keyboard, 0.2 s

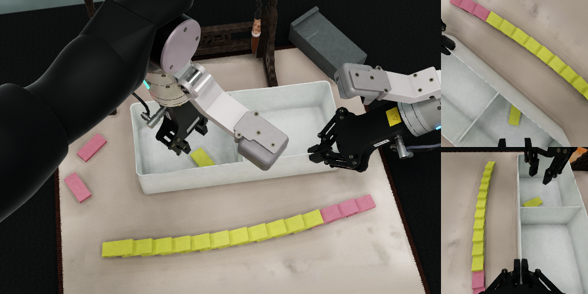R 132 735 349, -76 64 -10, -13 0 99, 2. L -39 718 368, 11 99 3, -63 9 -77, 28. Camera 804, 0 90 44, 100 0 0

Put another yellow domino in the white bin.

R> x2 L> a18 r19 s18 k2 q7 l1 x1
